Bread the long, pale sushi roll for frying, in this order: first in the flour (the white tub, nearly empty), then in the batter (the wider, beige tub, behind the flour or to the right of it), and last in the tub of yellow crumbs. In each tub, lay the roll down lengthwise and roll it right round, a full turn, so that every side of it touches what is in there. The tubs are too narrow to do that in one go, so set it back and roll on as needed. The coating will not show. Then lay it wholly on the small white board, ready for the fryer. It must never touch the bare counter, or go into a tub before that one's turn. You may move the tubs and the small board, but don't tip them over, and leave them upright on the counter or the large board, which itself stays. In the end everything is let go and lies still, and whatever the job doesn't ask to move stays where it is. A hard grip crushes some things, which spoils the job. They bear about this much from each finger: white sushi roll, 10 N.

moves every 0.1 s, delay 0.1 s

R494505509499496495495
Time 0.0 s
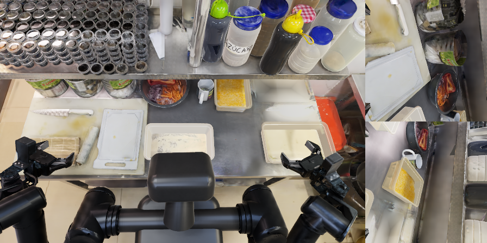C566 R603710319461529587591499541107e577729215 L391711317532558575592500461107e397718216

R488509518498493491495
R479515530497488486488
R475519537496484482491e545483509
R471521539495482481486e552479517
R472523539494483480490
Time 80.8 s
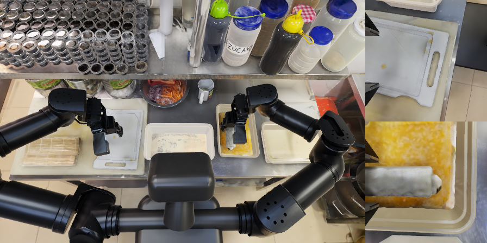C566 R558754351500600500400500502055e613674299 L428729333500600500402500482066e374646278

R506516498499500500495
R503510499499500500494
R501505499500500500494e500507498
R501501499500500500494e501506498
R501500498499501500494
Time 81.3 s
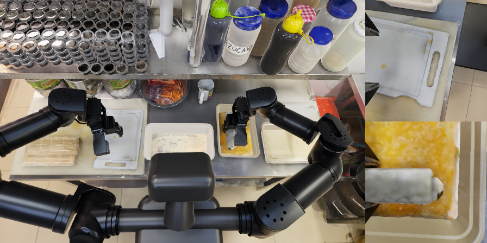C566 R559758351500600500400500502048e613676299 L428729333500600500402500482066e374646278

R505493499499500500494
R508486500500500500494
R522487502501501500494
R533491502501501500495
R528501503
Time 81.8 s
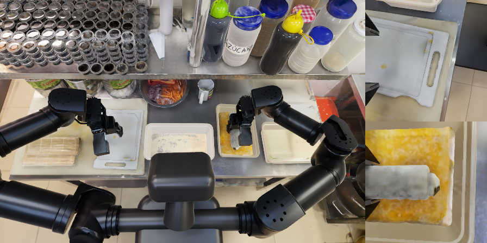C566 R565755350500600499400500501041e615675297 L428729333500600500402500482066e374646278

R516509503
R505512500500500500516
R502511500500500500516
R501507500500500500511
R501503499
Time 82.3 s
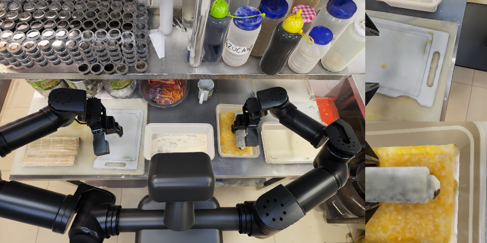C566 R571759351500600500400500502054e616676295 L428729333500600500402500482066e374646278

hold
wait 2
R495501502
R490502504
R487497502
R488493500
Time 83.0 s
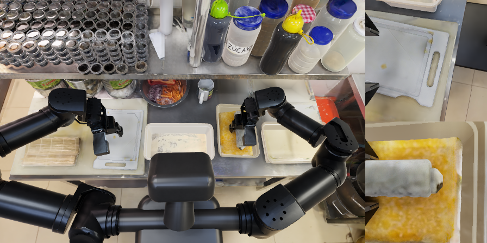C566 R568759352500600500400500502055e615676296 L428729333500600500402500482066e374646278

R486490500
R485488501
R485488501
R486488501
R486490501
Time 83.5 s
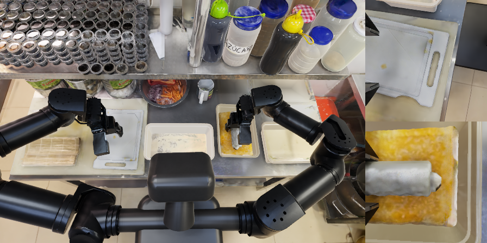C566 R563755351500600500400500503056e614676298 L428729333500600500402500482066e374646278

R486492502
R488494501
R489494501
R498503501
R506512501
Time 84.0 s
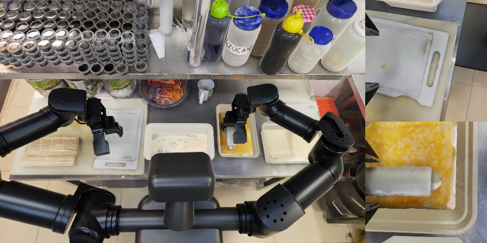C566 R558753352500600500400500502056e613675299 L428729333500600500402500482066e374646278

R508516499499500500495
R506515498499500500495e499511498
R502510499499500500494e499509499
R500506499499500500494
R499501500500500500494
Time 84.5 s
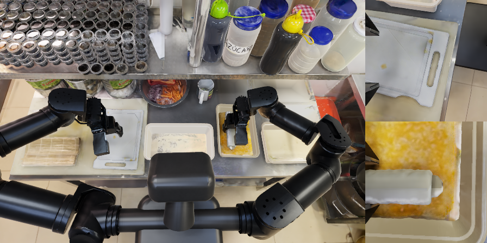C566 R560758352500600500400500502050e613678299 L428729333500600500402500482066e374646278

R500498500500500500494
R503491500500500500494
R507485500500500500494
R520487501501500500494
R532492501501500500495
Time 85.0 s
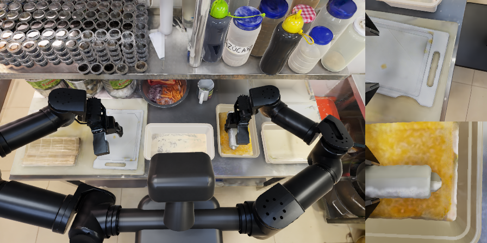C566 R562756351500600499400500502042e613677298 L428729333500600500402500482066e374646278

R528501503
R516508503
R505511501500500500516
R502512500500500499516
R495508499499500499511
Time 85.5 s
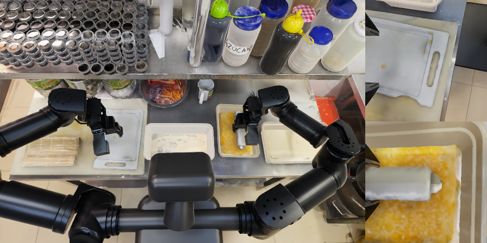C566 R571758352500600500400500502049e616677295 L428729333500600500402500482066e374646278

R488503499
R487497500e497506502
R487493499e498505501
R485491499
R485490499
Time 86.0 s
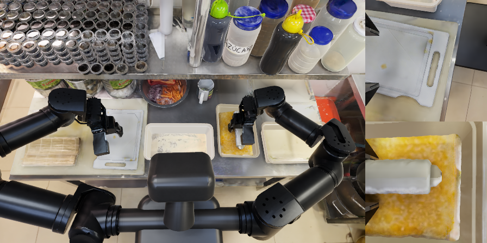C566 R567758352501600499400501502055e614679296 L428729333500600500402500482066e374646278

R485489500
R485488501
R486490502
R486492502
R488494501
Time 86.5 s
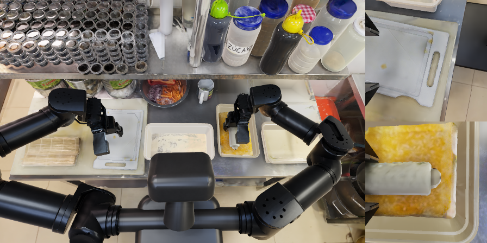C566 R560754352501600499400501502055e613678298 L428729333500600500402500482066e374646278

R489494501
R498502507
R507510513
R508515515
R504516514
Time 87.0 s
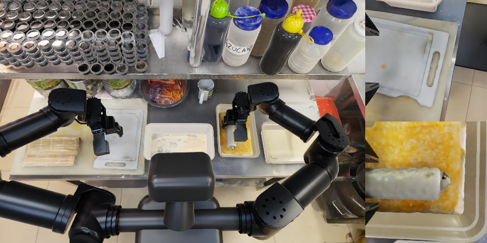C566 R559755355500600500400500502055e611679300 L428729333500600500402500482066e374646278

R500510507500500500495
R500504501500500500495
R499501500500500500494
R500500500500500500494
R500500500500500500494
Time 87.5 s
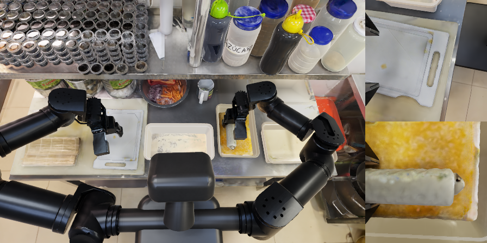C566 R560758358500600500400500502050e609680302 L428729333500600500402500482066e374646278

R500500500500500500494
R500500500500500500494
R500500500500500500494
R500500500500500500495
hold
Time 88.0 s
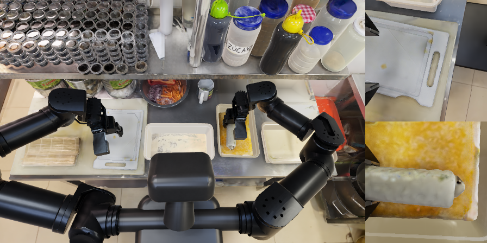C566 R560758358500600500400500502043e609680302 L428729333500600500402500482066e374646279

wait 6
L513498502500501498500
L527496503500501495500
R500499500500500500495 L544494505501502491500
R500499500500500500507 L555493506501503489500
R500490500 L559492505501504489500
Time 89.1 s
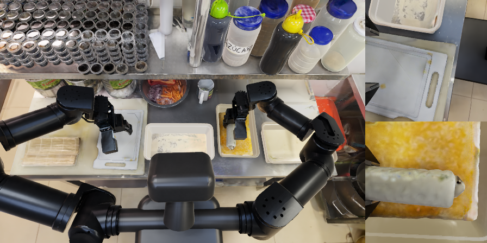C566 R560758358500600500400500502041e609680302 L441726335511599501402511483066e377643284

R500481500 L559493505501504489500
R499465502 L559493505501503489500
R499454503 L559493505501503489500
R496452504502499507500 L559492505501504489500
R494456503502499513500 L559492505501503489500e522504527
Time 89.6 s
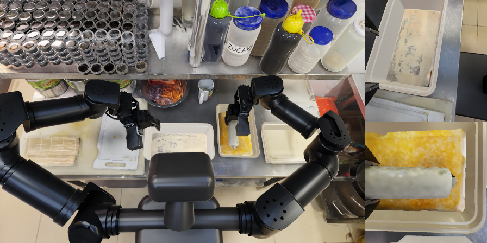C566 R559745357499600498400499502041e611676301 L472722338532595502406532488066e388638297

R495469502501500514500 L559493506502503489500e523506526
R495481502501501515500e507504491 L561493505501503488500
R494488500501500517500e507508490 L560492505501503489500
R492491498500500519500 L560492505501503489500
R492492498499500521500 L560492505501503488500
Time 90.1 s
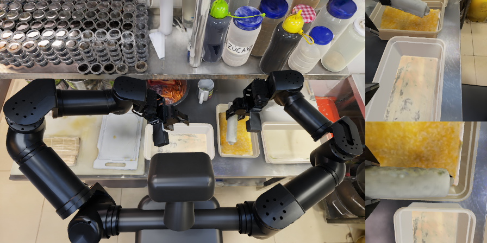C566 R555733357470595500405470500041e615675297 L503717341551586503414551493066e402639309

R492492499499500523500 L559493505501503488500
R493493499500501522500 L559493505501503489500
R492493498500501522500 L560492505501503489500
R494494498499500518500 L547494503500502491500e526518515
R497497499499500513500 L533496502500502494500e518517511
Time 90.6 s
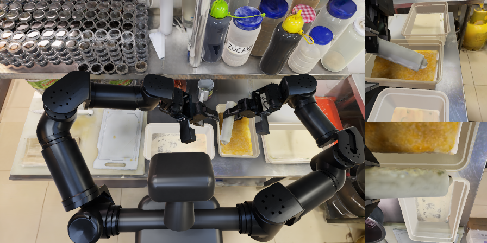C566 R550729355435576499424435499041e617679293 L533713344567574501426567499066e418644319

R497498500500500506500 L517498501500501497500
R498498501 L506499500
R498497501
R498497501
R498497501
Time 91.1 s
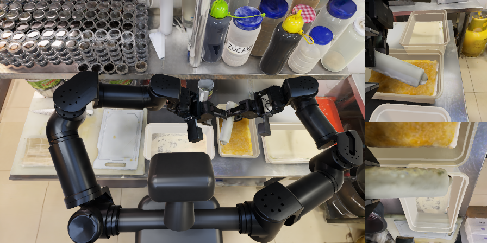C566 R550729355430572499428430500041e616681292 L539712344570571501429570499066e422647322

R498497501
R498497501
R499497501
R499498501
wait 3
L503505501503503500500
L505509502506506500500
